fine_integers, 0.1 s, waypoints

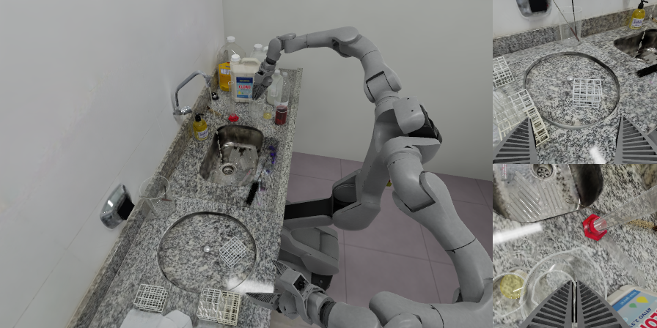R 569 -550 261, 31 7 -95, 90 -34 27, 3. L 360 467 319, 67 -38 -64, -50 -87 0, 118. Camera 360 724 1153, 13 -64 -75, -98 -20 0
56876,-54984,26129,24296,17326,4448,316,36035,46665,31875,25709,-6919,12093,11801

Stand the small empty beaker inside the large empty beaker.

57151,-54891,24985,24381,17354,4445,67,36017,46614,31869,25705,-6924,12098,12000
